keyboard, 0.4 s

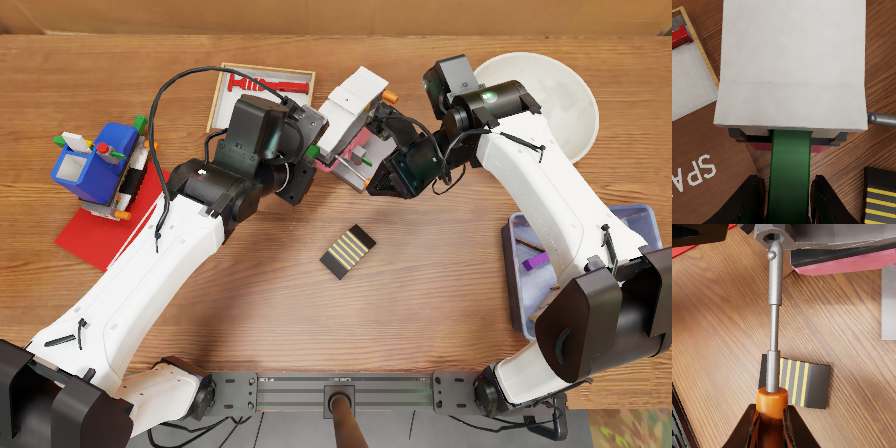R 70 627 261, -61 79 -7, 55 48 68, 13. L -45 622 300, 37 77 52, 82 -1 -57, 19. Camera 816, 1 95 30, 100 -1 0

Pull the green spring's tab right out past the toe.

R> x13 L> s1 x19
